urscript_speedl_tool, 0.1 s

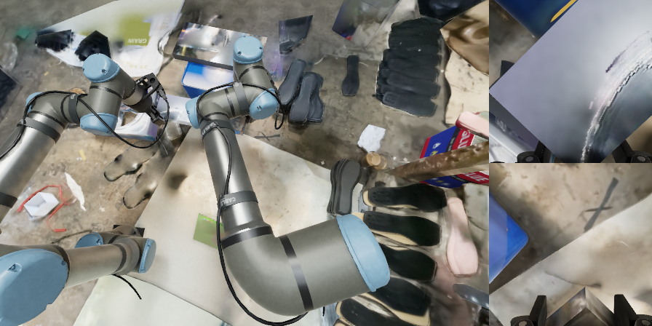R -44 747 370, -7 100 -6, 56 -1 -83, 63. L -372 747 371, 8 100 6, 56 0 -83, 59. Camera 980, -5 97 23, 100 5 0

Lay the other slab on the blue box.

speedl(in_tool([0.015, -0.023, -0.046, 0.00, 0.00, 0.00]), a=5) # right
rq_move(128) # right
speedl(in_tool([0.024, -0.031, -0.042, 0.00, 0.00, 0.00]), a=5) # left
rq_move(132) # left
